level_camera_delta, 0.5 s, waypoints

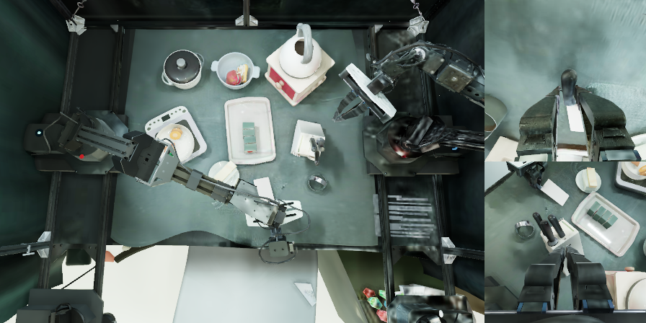R 230 712 243, -50 80 -33, -67 -11 74, 0. L 94 914 21, 17 99 2, -97 17 -17, 13. Camera 946, -1 98 18, 100 1 0

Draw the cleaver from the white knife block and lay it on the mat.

R500500500500500500500 L495517501500500503494
